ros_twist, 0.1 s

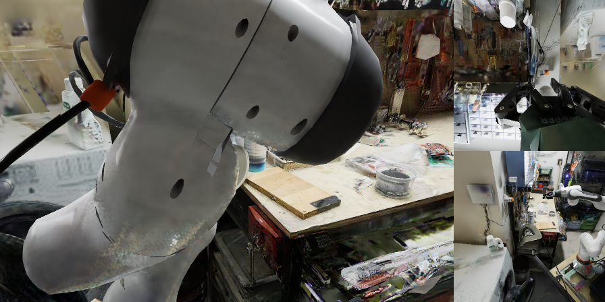R 533 130 500, 65 71 -28, -73 68 3, 54. Camera -291 -325 504, 80 47 -37, 51 -86 0

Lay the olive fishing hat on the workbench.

twist: {linear: {x: 0.064, y: 0.097, z: -0.066}, angular: {x: -0.01, y: 0.24, z: 0.09}}
gripper: {position: 0.037}
